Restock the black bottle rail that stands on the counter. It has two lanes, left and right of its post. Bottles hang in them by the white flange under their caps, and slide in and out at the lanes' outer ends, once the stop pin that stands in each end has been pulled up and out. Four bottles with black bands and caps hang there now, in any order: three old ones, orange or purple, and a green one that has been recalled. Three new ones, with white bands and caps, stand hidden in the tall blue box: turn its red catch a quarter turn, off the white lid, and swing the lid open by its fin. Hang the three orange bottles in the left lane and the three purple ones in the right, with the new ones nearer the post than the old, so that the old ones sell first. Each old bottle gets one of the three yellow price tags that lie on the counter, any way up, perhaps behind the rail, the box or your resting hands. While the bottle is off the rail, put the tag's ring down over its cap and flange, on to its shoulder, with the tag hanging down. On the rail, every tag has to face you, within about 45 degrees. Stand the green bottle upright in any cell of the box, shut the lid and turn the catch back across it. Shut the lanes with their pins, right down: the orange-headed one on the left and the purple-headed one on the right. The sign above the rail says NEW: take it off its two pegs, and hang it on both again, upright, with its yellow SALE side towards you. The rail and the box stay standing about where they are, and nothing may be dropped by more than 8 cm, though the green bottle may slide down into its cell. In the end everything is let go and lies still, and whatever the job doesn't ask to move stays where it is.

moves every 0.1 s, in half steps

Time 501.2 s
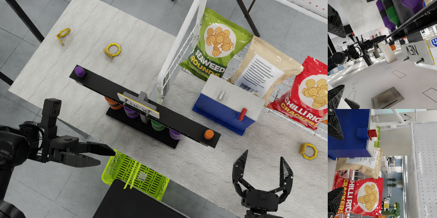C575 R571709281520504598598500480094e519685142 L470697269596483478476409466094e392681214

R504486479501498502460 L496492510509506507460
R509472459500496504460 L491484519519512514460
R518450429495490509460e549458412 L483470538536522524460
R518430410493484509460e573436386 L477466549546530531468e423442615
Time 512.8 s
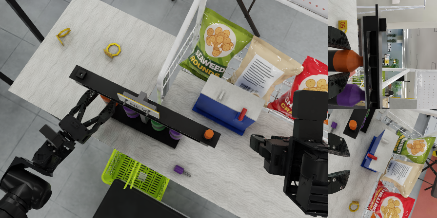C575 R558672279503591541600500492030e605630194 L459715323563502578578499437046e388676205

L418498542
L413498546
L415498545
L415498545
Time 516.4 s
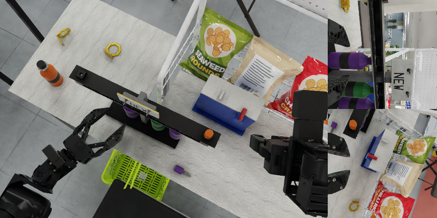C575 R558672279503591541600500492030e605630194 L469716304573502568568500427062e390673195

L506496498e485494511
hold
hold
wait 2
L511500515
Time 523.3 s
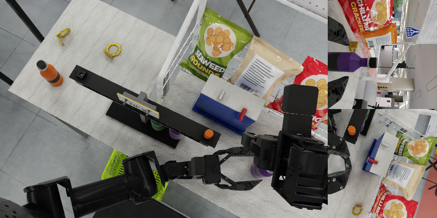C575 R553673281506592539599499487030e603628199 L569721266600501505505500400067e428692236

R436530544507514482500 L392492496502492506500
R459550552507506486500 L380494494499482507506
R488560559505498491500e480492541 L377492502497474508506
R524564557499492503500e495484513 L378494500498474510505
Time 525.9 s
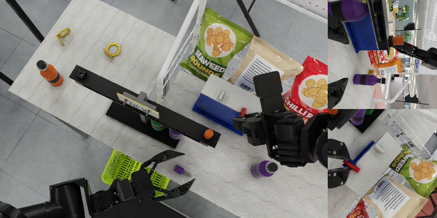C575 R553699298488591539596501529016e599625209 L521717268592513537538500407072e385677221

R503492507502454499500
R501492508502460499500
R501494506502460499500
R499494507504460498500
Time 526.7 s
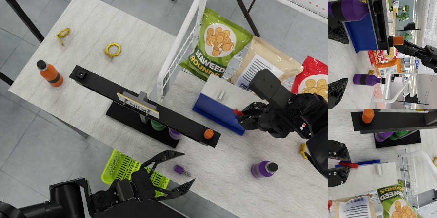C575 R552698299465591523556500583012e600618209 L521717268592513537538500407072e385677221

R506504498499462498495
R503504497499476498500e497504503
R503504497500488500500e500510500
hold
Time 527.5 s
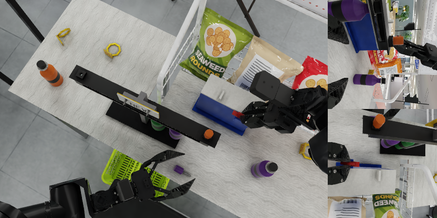C575 R553698299463591518542500591009e599617210 L521717268592513537538500407072e385677221

R499500498500500500513
R500480500500500500510
R501458502
R499450507509514501509
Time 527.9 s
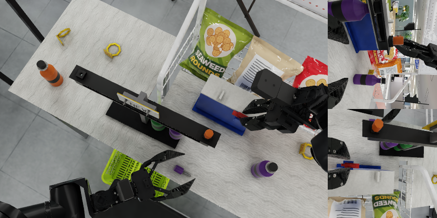C575 R553694298463591518544500590020e600616208 L521717268592513537538500407072e385677221

R498456510516526502509
R492464501516540506507
R488468498514552513500
R485474495507552517500
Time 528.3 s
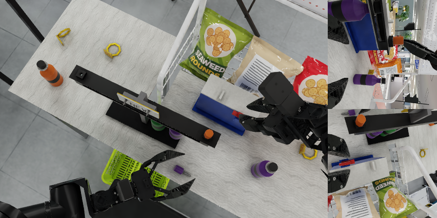C575 R552688299467586539571495570027e603619202 L521717268592513537538500407072e385677221

R485478495502548519500
R484484498498546520500e499550494
R488490498496548521500e498546494
R480494500492550523500
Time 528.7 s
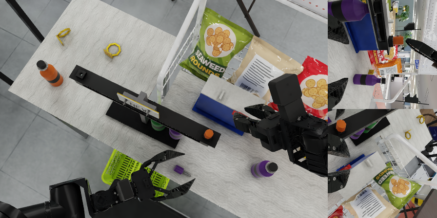C575 R548685298471582548591508541027e603627200 L521717268592513537538500407072e385677221

R482498503490554522500
R481506510488562518500
R474514511484566513500
R464524518484566503500
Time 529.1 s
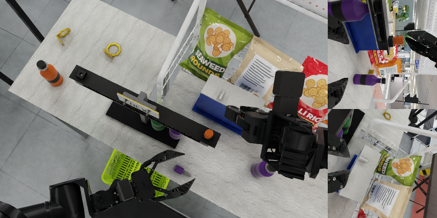C575 R545685302487584552598520493027e601633202 L521717268592513537538500407072e385677221

R462526527487566490500
R458524529490552481500
R462522529492540475500
R479514526496526480500
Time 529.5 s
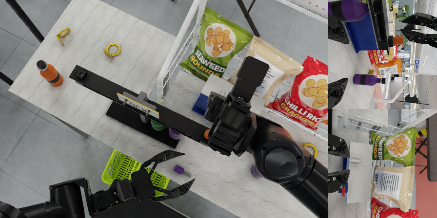C575 R539690308517587546590505457027e590639218 L521717268592513537538500407072e385677221

R486510519496516486500e469468550
R500502511499508492500e490462528
R502496506
hold
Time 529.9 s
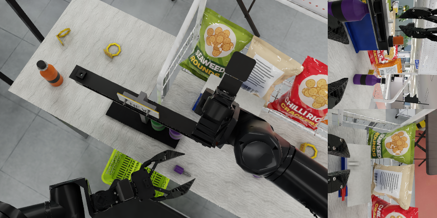C575 R538691310524587544588501452027e587636223 L521717268592513537538500407072e385677221

hold
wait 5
R503520503
R505540507
R506546508
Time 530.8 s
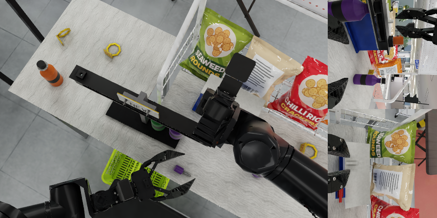C575 R539695311524586545588500452027e587636223 L521717268592513537538500407072e385677221

R504538509e496480510
R501520506500500500478e499464513
R503502503499500498478
R498498501499500498484
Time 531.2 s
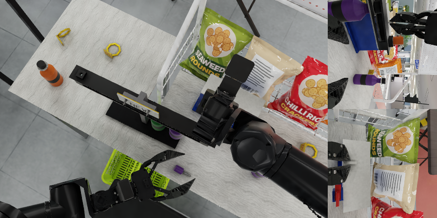C575 R540699312524587544588500452008e587632225 L521717268592513537538500407072e385677221

hold
hold
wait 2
R505486507494500502505
R508472514490500507500
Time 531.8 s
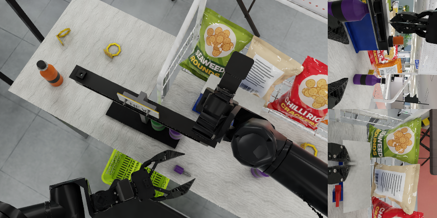C575 R540698312523588541588500452006e586631226 L521717268592513537538500407072e385677221

R513462525488500507500
R519456535490502507500e490438522
R525458544492502506500e484434524
R527462547493502505500
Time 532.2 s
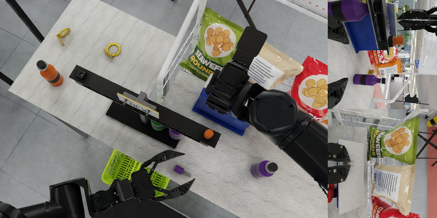C575 R542692317518593532588499453006e583621230 L521717268592513537538500407072e385677221

R526476545492502506500
R526484545490502507500
R527492547488502507500e454478535
R527498547489502509500e443486540
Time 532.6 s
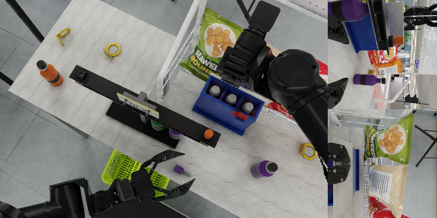C575 R547690325513596523588499453006e575617236 L521717268592513537538500407072e385677221

R524504540492502506500
R519508533492504506500
R512506519495504504500
R507502510
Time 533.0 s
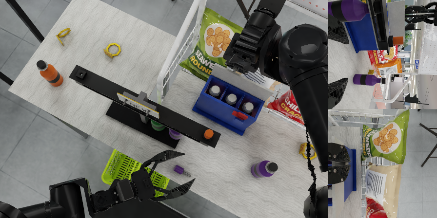C575 R550691330510598518588500452006e565617242 L521717268592513537538500407072e385677221

R502500504
hold
hold
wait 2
R501498502502500499516
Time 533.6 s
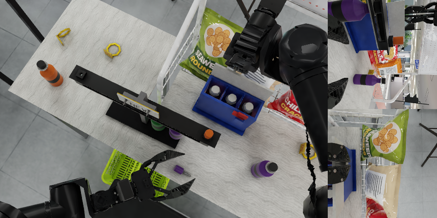C575 R550691330510598518587500451007e565617242 L521717268592513537538500407072e385677221

R501498502502500499516
R497476499500498500513
R495452498500498500506
R497446488500488504513
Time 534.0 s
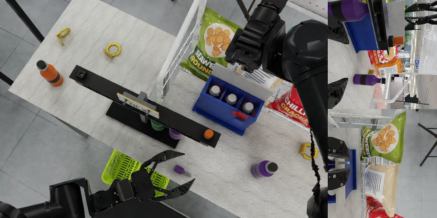C575 R550686330510598518588500453022e566615241 L521717268592513537538500407072e385677221

R499452477501478508512
R501470452503462512509e556496468
R494482429502446514500e567504458
R489520422504446509500
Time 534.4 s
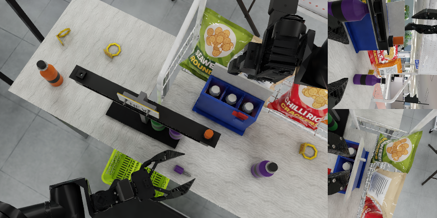C575 R550681319496598521598508481032e576614235 L521717268592513537538500407072e385677221

R485546428507450501500
R484568452510460493500
R490574481512472488500
R490560498509486492500
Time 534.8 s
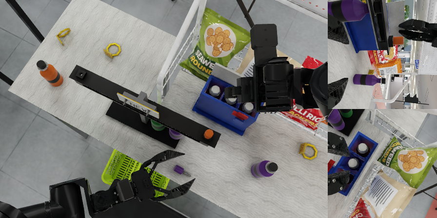C575 R549694312496596527600502506032e584622229 L521717268592513537538500407072e385677221

R494540507507494495500
R498516505
R496506500
R494500501
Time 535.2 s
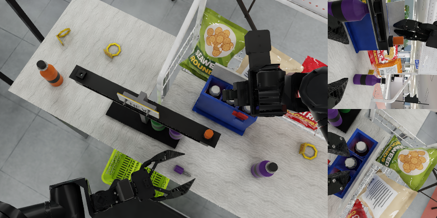C575 R549697313498596529600500507032e584625228 L521717268592513537538500407072e385677221

R496502500
R496502500
R496500500
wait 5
R484498503503500501500
R467494503506500499500
R452498516503498501500
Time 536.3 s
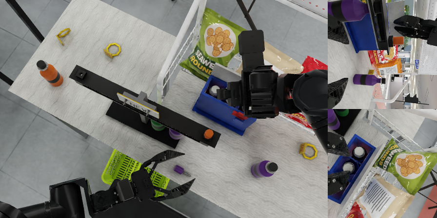C575 R544696315497595532600500507032e583625229 L521717268592513537538500407072e385677221

R446502527496498502500
R463504526
R482506519497500497500
R499506509
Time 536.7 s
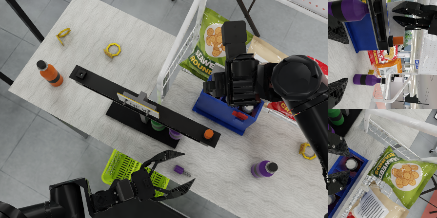C575 R537697319497595530600501508032e577625235 L521717268592513537538500407072e385677221

R501502502
R506502499
R506502499
R506502499
R506502499
R504500500
